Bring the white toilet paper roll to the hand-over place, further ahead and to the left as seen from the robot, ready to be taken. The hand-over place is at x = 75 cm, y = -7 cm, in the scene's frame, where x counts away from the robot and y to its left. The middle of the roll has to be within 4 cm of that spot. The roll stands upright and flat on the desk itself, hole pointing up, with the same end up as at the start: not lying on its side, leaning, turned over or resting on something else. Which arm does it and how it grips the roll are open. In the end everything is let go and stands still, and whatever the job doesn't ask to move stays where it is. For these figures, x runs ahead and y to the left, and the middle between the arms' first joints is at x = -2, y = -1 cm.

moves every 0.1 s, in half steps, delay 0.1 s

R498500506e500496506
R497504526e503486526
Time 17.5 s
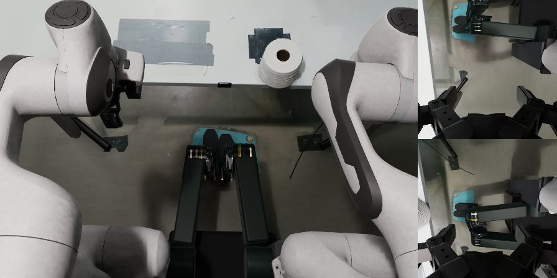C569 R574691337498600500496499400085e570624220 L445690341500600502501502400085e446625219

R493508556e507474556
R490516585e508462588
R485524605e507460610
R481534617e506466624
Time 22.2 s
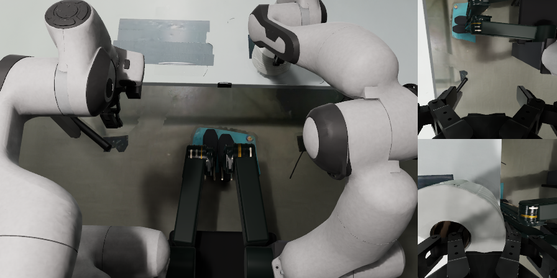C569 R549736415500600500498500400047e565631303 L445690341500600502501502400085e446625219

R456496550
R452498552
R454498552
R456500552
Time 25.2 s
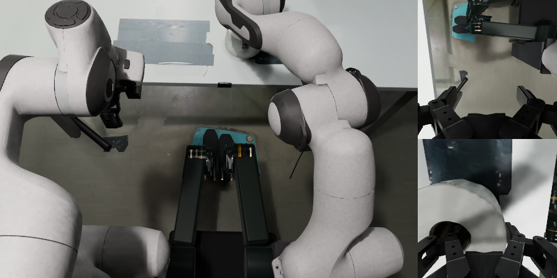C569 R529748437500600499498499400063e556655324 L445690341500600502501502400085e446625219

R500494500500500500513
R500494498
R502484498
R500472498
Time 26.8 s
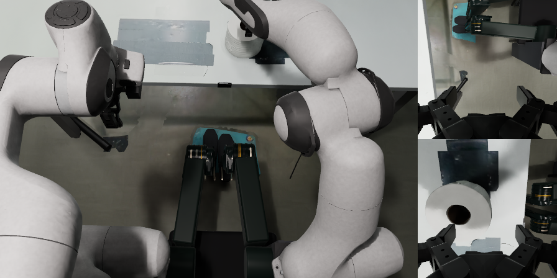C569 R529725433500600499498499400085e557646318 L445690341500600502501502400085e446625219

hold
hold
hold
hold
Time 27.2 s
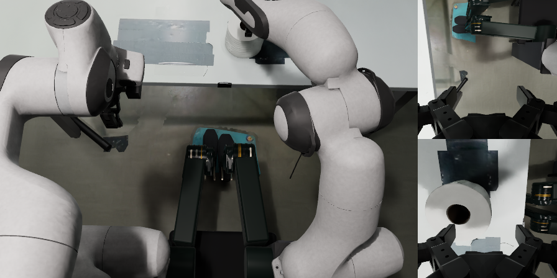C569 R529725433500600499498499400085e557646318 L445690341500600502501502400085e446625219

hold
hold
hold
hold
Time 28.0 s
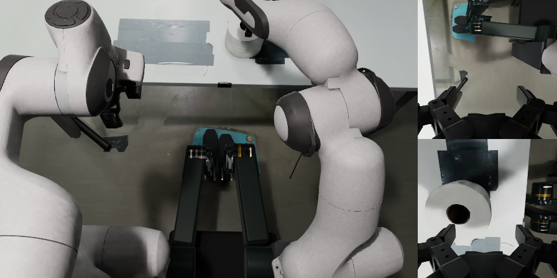C569 R529725433500600499498499400085e557646318 L445690341500600502501502400085e446625219

done
